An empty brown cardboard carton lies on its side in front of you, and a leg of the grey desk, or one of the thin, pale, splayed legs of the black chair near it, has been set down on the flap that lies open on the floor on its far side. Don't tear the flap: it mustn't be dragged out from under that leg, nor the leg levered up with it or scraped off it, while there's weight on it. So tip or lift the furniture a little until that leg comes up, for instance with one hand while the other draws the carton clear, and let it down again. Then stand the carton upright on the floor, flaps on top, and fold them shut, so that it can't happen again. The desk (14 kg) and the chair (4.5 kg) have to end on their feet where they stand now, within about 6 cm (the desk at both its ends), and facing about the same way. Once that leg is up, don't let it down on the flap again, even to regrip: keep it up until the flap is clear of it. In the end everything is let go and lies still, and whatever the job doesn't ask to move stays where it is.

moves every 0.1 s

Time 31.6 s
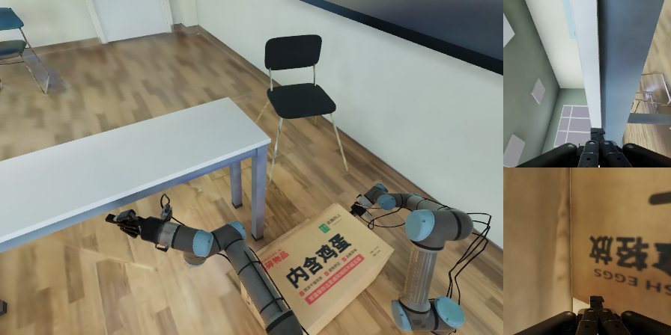C543 R621835484431563465449423462000 L386676384403486521487599502000

R500505498
R500505498
R500504499
R500503499
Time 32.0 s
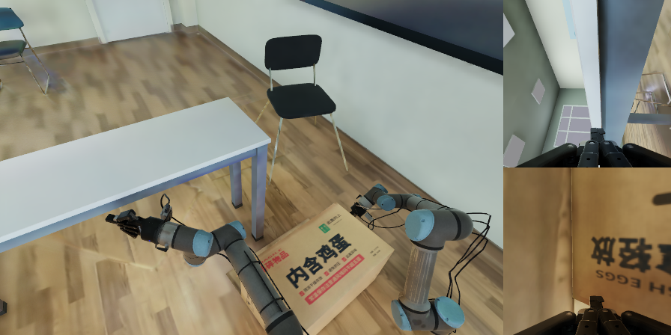C543 R621836484431563465449423462000 L386676384403486521487599502000

R500502499
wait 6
L499502502
L498510510497503499500
L495524521494506497500
L493542536489511495500
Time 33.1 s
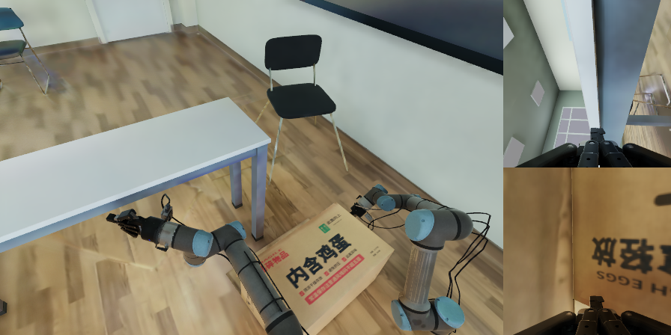C543 R621836484431563465449423462000 L385678386403488523487599501000

L491564550485515491500
L491587561481519487500
L494612569477523483500
L496594555482519486500
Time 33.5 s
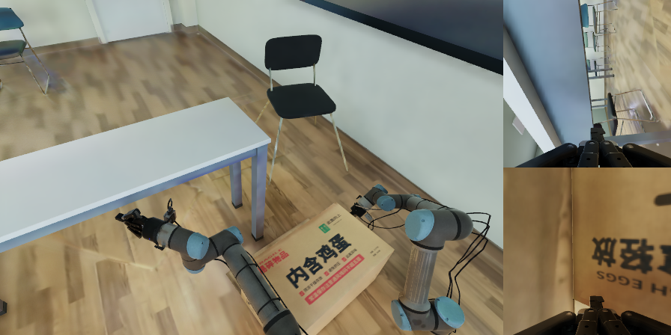C543 R621836484431563465449423462000 L383696400407501538496599488000

L501614556480521482500
L509635554479524477500
L510612542483519481500
L520637540480522475500
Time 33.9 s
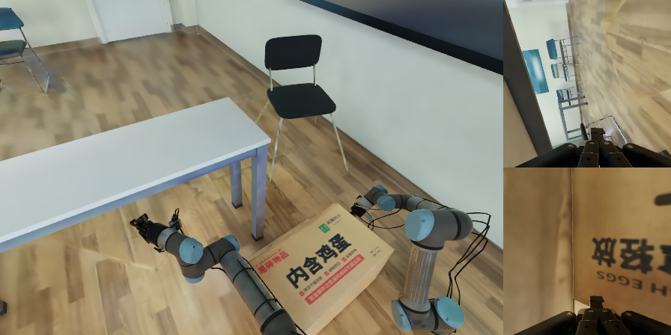C543 R621836484431563465449423462000 L384724412417522552508596472000

L517604527485516480500
L529631524483520474500
L524601516487515479500
L540631512485518471500
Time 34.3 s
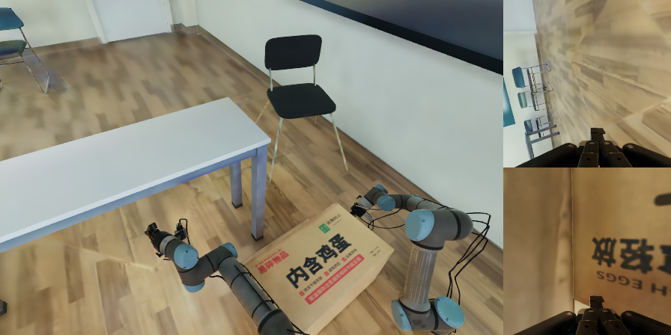C543 R621836484431563465449423462000 L389752419432544559520588457000

L533601507488514477500
L551629500486517468500
L541600497489513475500
L561624488487515465500
